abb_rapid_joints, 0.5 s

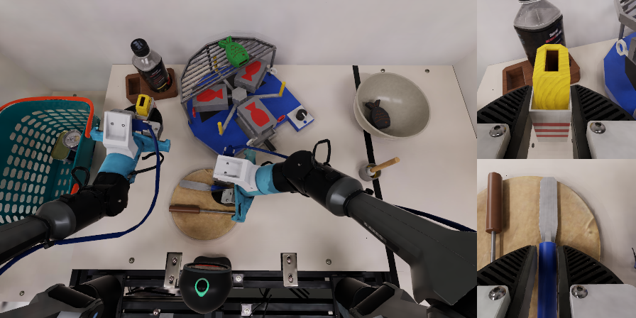R joints 31 102 -48 71 37 -104, 240 26 34, 2 68 -74, 98 -17 -12, 18. L joints -19 96 -28 -19 -45 19, 418 210 97, 94 -5 -33, -12 -98 -18, 30. Camera 145 -25 588, 30 0 -95, 1 -100 0
T_ROB_R: MoveAbsJ [30.6,102.1,-47.7,71.0,36.5,-103.9], vmax, fine, tool0;
T_ROB_R: g_MoveTo 17.7;
T_ROB_L: MoveAbsJ [-19.2,96.5,-28.0,-18.9,-45.3,18.9], vmax, fine, tool0;
T_ROB_L: g_MoveTo 30.0;

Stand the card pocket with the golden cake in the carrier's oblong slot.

T_ROB_R: MoveAbsJ [30.3,98.6,-49.9,64.4,39.3,-95.0], vmax, fine, tool0;
T_ROB_R: g_MoveTo 31.9;
T_ROB_L: MoveAbsJ [-18.7,97.8,-35.8,-31.3,-36.3,9.2], vmax, fine, tool0;
T_ROB_L: g_MoveTo 24.1;
